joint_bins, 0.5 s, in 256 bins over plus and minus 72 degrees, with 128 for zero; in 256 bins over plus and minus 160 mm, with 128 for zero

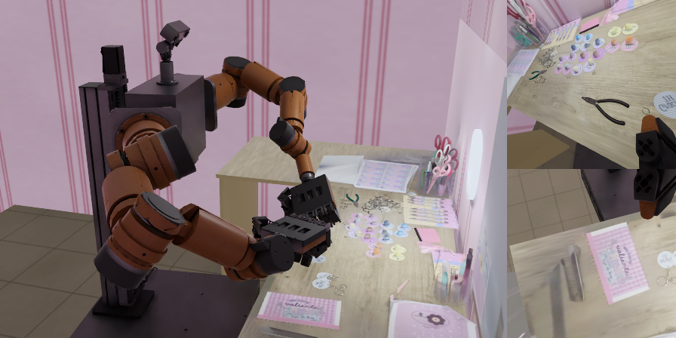R joints 113 -11 32 98 -138 -38 28, 470 -368 126, -17 15 -97, -89 -44 9, 51, tips -96 -74 149, -103 -125 153, -80 -144 150, -37 -90 43, -19 -109 34. L joints -165 -101 -156 -48 -146 -12 77, 530 -98 65, 19 34 -92, 73 -68 -10, 51, tips -97 74 149, -104 126 152, -79 143 150, -37 91 43, -18 109 35. Torso joints 438. Base. Camera 581 -1640 856, -15 93 -34, 99 16 0

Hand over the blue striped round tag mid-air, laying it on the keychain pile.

128 128 128 128 128 128 128 84 128 128 128 128 128 128 128 128 128 128 128 128 128 128 128 130 123 131 135 126 129 128 84 128 128 128 128 128 128 128 128 128 128 128 128 128 128 128 128 128 128 128
